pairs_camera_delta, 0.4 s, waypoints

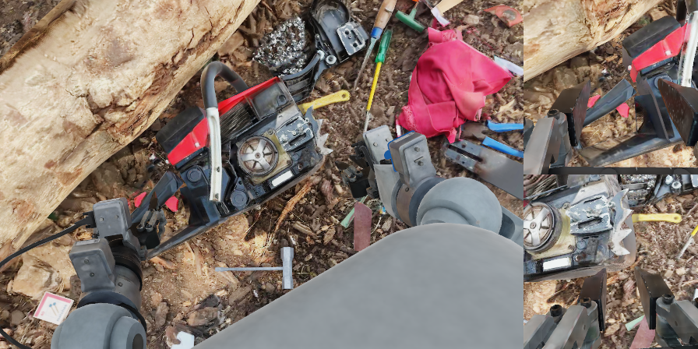R 135 -21 1032, -34 -24 91, 89 -40 22, 25. L -192 39 983, -2 -53 85, 98 -18 -9, 55. Camera 1191, 0 -33 -94

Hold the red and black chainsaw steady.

R: position x=-40 y=-2 z=+11 rotation rx=-6.7 ry=+5.0 rz=+7.0 grip=-1 | L: position x=+81 y=-128 z=+40 rotation rx=-0.4 ry=+4.4 rz=+2.0 grip=-1
